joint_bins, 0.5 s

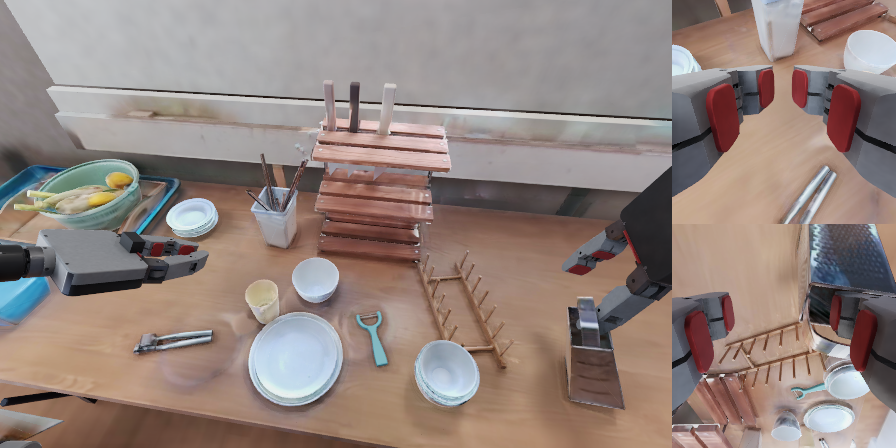R joints -33 55 -121 101 66 -122 -32, 404 -465 190, 7 10 -99, -96 28 -4, 106. L joints -106 -81 92 -126 -37 96 17, 536 303 159, 58 -50 -65, -66 -75 -1, 24. Torso joints 58. Base. Camera 78 -1 714, 71 0 -71, -1 -100 0

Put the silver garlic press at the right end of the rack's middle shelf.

105 97 172 132 149 137 97 255 128 128 128 128 128 128 128 58 128 128 128 128
